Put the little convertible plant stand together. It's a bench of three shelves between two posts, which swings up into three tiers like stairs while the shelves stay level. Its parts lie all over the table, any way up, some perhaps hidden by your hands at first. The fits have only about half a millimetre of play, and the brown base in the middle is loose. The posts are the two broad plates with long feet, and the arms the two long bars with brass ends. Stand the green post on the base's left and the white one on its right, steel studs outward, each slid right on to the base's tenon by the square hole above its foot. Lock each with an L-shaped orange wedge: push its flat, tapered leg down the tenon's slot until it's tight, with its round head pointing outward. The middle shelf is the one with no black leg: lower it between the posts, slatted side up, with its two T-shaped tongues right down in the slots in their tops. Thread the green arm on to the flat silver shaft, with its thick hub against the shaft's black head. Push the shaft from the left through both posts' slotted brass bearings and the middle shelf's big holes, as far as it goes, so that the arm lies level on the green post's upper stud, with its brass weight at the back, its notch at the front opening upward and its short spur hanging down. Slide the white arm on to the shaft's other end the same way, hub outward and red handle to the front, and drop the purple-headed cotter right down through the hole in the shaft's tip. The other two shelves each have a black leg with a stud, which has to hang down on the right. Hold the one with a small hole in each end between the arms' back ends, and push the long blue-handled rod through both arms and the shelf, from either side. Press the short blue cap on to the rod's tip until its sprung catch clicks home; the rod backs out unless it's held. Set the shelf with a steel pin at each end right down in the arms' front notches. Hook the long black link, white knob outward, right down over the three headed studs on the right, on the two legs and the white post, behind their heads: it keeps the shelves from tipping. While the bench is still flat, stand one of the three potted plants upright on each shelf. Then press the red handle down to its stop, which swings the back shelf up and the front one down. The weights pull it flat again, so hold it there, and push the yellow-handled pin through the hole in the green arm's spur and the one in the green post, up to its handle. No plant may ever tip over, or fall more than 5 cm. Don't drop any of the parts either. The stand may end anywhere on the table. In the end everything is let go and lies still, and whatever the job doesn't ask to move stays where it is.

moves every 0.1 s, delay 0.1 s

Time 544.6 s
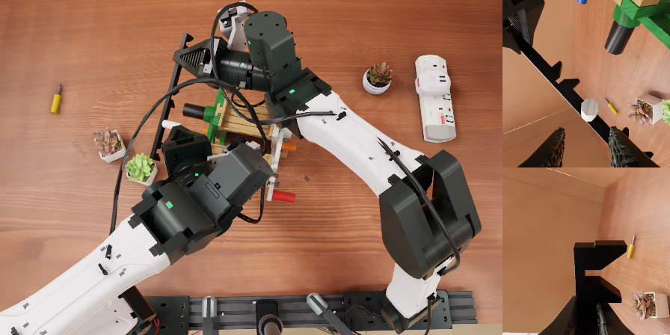C573 R464659348408524533530594518012 L467658313467551580503585447026

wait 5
L499501500500499500500
R500500500 L497502501499499501500
L491498500498496503500
L486494499497494506500
L477488506496493504500
L469483514495493501500
L466483517493494500500
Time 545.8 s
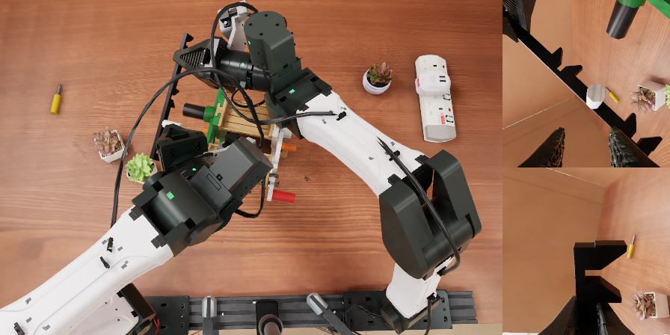C573 R464659348408523533530594518012 L460655314459552575504583444026

R502494503 L469483516492499498500
R504488506 L472482516493503496500
R505482509500500501490 L473480516494505495500
R504477510502500503490 L483484510495506495500
R506475518501499505490 L485482508496508494500
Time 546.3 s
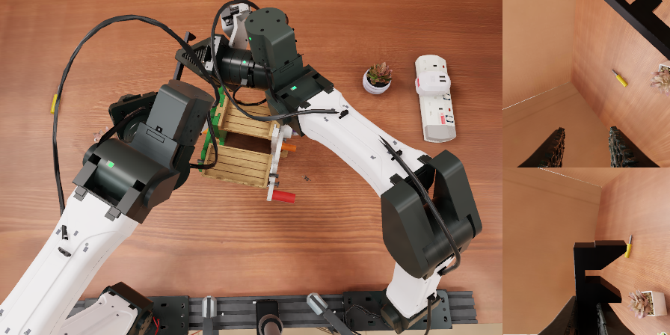C573 R465657350409524534531594517012 L447646322457557570511580441026

R508478524498498505490 L483479509497509493500
R510479532497498506490 L477472510498509492500
R506492524496498504490 L487480506499509494500
R514500507495497504490 L493484502498510492500
R525501494495496504490 L495488500497510490500
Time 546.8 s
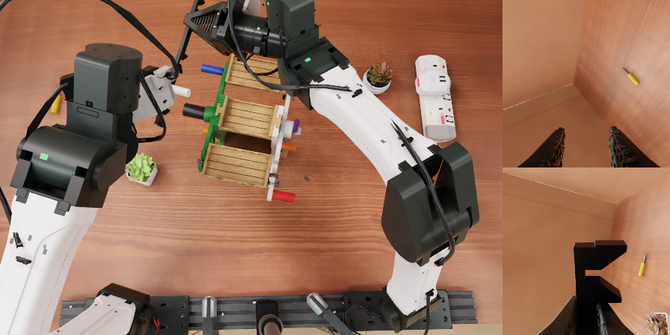C573 R470649359408518535525595516012 L438637325464561570515578440026

R534499487496495505490 L491483500498508487500
R530493487497496505490 L497489501498508489500
R530488483499495506490 L507499497496507486500
R532491479499495506490 L513506493495506484500
R535498477496494505490 L514506491496504482500
